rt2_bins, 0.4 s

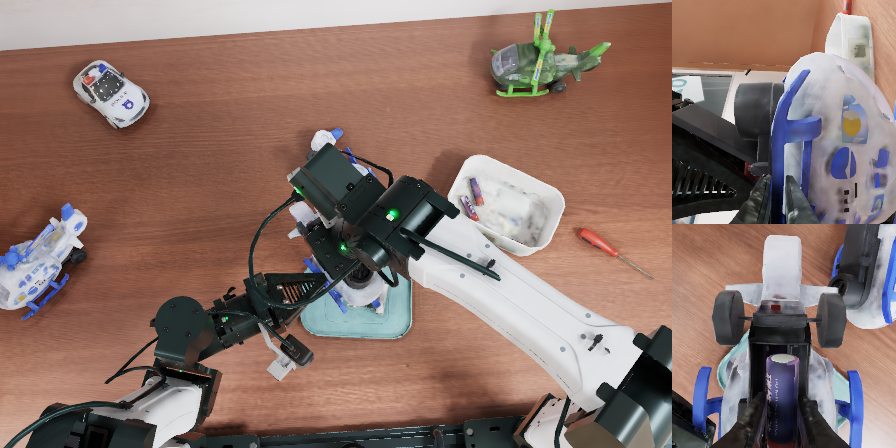R 274 18 192, 24 22 -95, 57 -82 -4, 14. L 223 49 169, 38 -93 -4, -4 3 -100, 5. Camera 54 33 900, 32 -2 -95, -6 -100 0

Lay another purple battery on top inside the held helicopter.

0 127 128 127 128 128 128 180 128 128 128 128 128 128 255
